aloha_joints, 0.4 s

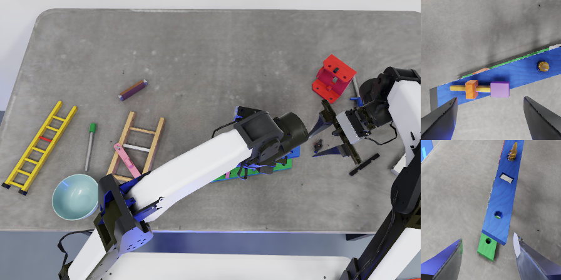R joints -7 115 92 -89 -43 -132, 322 -226 127, -22 71 -67, 92 38 10, 42. L joints -59 127 128 -86 -18 -50, 276 -49 155, 27 9 -96, -12 -98 -13, 53. Camera 13 15 839, 41 1 -91, 2 -100 0
[-1.037, 2.216, 2.233, -1.493, -0.310, -0.875, 0.60, -0.115, 2.007, 1.611, -1.555, -0.752, -2.300, 0.47]

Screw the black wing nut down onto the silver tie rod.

[-1.038, 2.223, 2.234, -1.503, -0.311, -0.888, 0.61, -0.048, 1.987, 1.629, -1.423, -0.446, -2.444, 0.48]
